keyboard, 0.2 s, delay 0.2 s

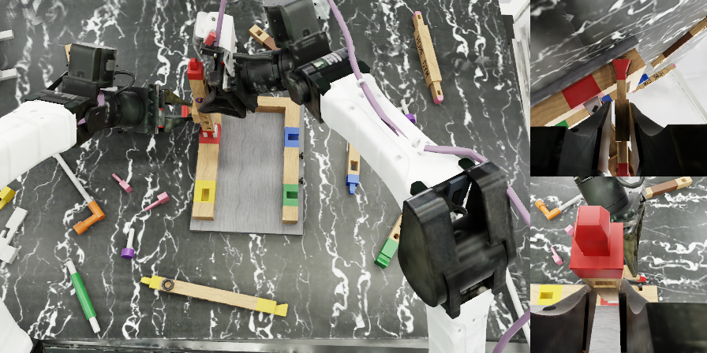R -84 638 361, -92 39 3, 4 1 100, 20. L -130 734 391, 53 75 41, 4 -50 87, 14. Camera 803, 2 94 34, 100 -2 0

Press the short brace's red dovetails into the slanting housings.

R> x13 L> x14
